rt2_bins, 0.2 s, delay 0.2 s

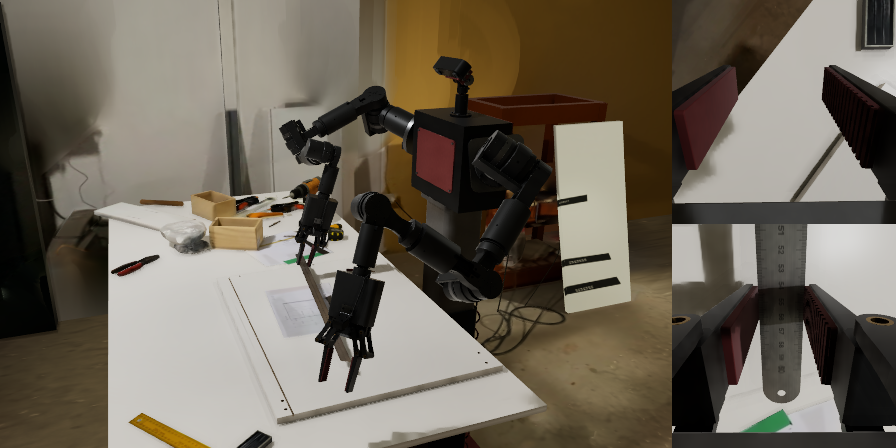R 432 -69 84, 29 -3 -96, 95 -9 29, 28. L 591 669 147, 34 26 -91, 61 -79 0, 54. Camera 935 1615 851, -32 -88 -34, -94 34 0

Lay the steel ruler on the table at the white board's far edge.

0 158 121 127 128 121 128 255 128 128 128 128 128 128 87
